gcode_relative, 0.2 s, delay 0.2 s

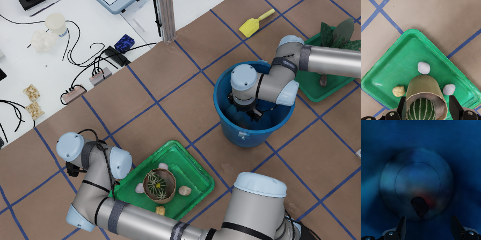R 472 45 184, -6 -14 -99, -98 -18 9, 61. L 560 545 233, -13 -16 -98, 75 -66 0, 57. Camera 158 520 1454, 32 -20 -93, -61 -79 -4

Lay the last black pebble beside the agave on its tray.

T1 G91 G1 X-0.7 Y1.3 Z-10.8 A0.0 B0.0 C0.0 S60.2
